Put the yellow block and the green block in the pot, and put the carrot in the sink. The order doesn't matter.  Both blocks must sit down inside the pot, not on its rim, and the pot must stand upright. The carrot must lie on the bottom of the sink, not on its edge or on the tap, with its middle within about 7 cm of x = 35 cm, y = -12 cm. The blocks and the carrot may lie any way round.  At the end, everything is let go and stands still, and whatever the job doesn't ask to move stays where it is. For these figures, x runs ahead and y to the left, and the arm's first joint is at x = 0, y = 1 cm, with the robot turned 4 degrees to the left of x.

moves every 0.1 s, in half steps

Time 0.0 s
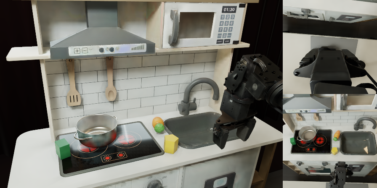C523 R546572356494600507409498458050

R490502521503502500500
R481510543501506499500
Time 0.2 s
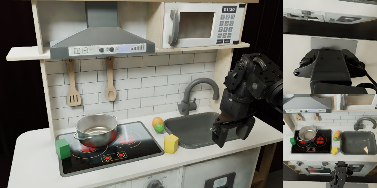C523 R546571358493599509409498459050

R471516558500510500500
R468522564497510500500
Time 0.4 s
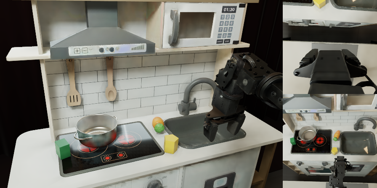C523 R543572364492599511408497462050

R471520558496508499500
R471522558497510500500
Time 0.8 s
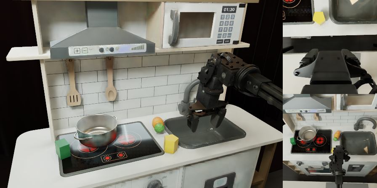C523 R536574376491599514405495468050

R481520540496508499500
R481522543497508497500
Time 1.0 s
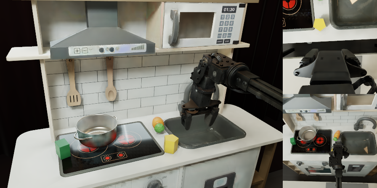C523 R534576380490599514404495471050

R474522556501512499500
R467528566499512499500
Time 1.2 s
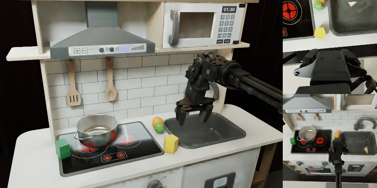C523 R532576386490598516403494475050

R479522541497506497500
R479524541499508499500
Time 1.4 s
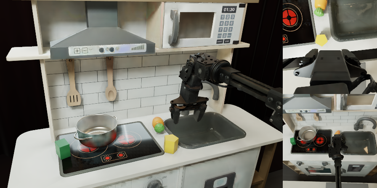C523 R530578390490598516403494477050

R473522554501512499500
R467528566500514497500
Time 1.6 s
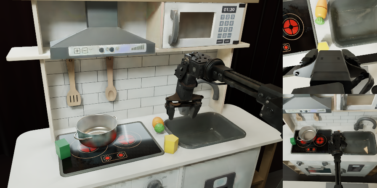C523 R527578396490598519402493482050

R479526541497508497500
R481528540497506497500
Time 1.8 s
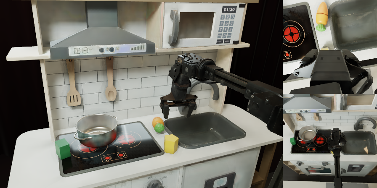C523 R525580400490598519401493484050

R474526556501510499500
R468530564500512500500
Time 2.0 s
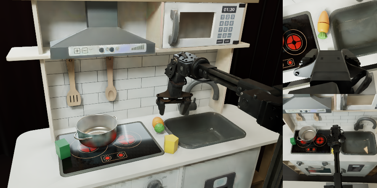C523 R522581406490597522401492488050

R479530539497508497500
R484528531497506497500
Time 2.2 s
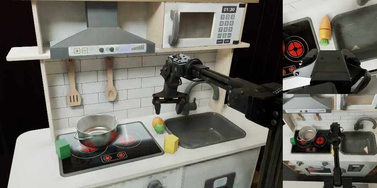C523 R520582410490597522401492490050

R481524537500506497500
R481526537500506497500
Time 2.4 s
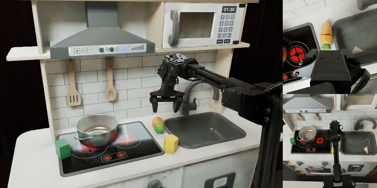C523 R519583413490597523401492492050

R485528530
R488524524497504497500
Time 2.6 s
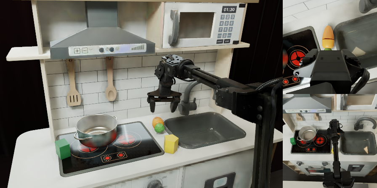C523 R517584415490597523401492492050

R493518513
R496520510
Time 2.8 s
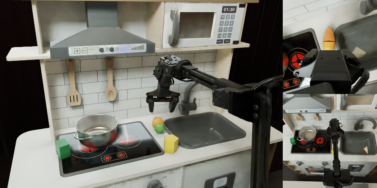C523 R517585417491597523401492493050

R497522511
R496524513499504499500
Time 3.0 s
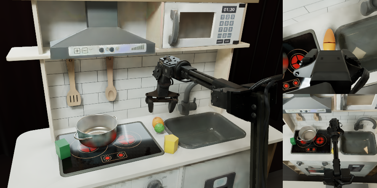C523 R516586418490597523401492494050

R497522511
R497522511
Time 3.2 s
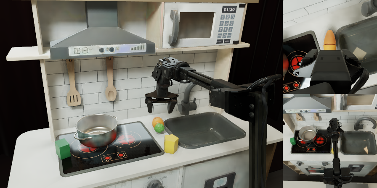C523 R516587419490597524401491494050

R499522513
R500520508
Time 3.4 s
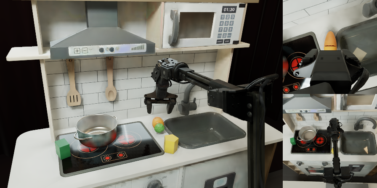C523 R515588420490597524401491494050

R501514504
R503510503
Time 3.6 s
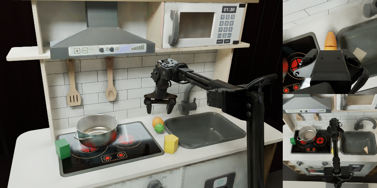C523 R515588420490597524401491494050

R503510503
R501512501
R503512500
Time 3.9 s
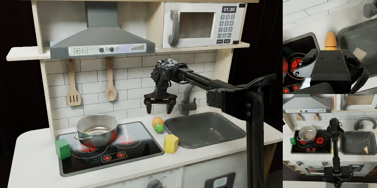C523 R515588420491597523401492494050

R503510500
R501506501
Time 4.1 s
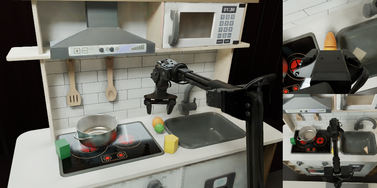C523 R515589421491597523400492495050

hold
hold
